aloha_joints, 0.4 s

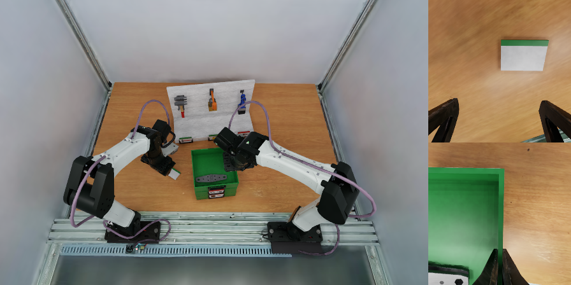R joints 52 87 72 -61 11 43, 219 -76 148, 28 7 -96, 13 -99 -3, 3. L joints -20 88 56 -58 0 12, 234 219 72, 0 1 -100, -54 -84 0, 76. Camera -156 5 951, 50 0 -86, 0 -100 1
[-0.351, 1.530, 0.975, -1.019, -0.003, 0.212, 0.82, 0.913, 1.524, 1.249, -1.063, 0.190, 0.755, 0.03]

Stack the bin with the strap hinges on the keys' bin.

[-0.351, 1.530, 0.975, -1.019, -0.003, 0.212, 0.82, 0.911, 1.525, 1.241, -1.054, 0.192, 0.763, 0.00]
